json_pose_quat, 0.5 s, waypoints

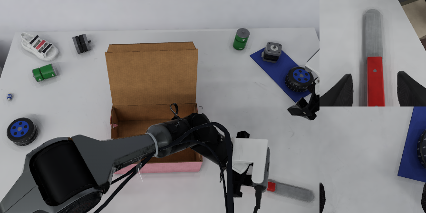R 382 -350 71, 30 26 -92, 70 -72 2, 83. L 191 -205 61, -20 -73 -65, -97 25 1, 38. Camera 5 1 706, 49 2 -87, 1 -100 -2
{"right": {"position": [0.382, -0.350, 0.071], "rotation": [0.066, -0.907, -0.370, -0.189], "gripper": 0.083}, "left": {"position": [0.191, -0.205, 0.061], "rotation": [0.334, 0.560, -0.716, 0.251], "gripper": 0.038}}

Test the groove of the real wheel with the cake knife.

{"right": {"position": [0.439, -0.376, 0.084], "rotation": [0.064, -0.925, -0.288, -0.240], "gripper": 0.088}, "left": {"position": [0.189, -0.218, 0.070], "rotation": [0.349, 0.550, -0.710, 0.268]}}
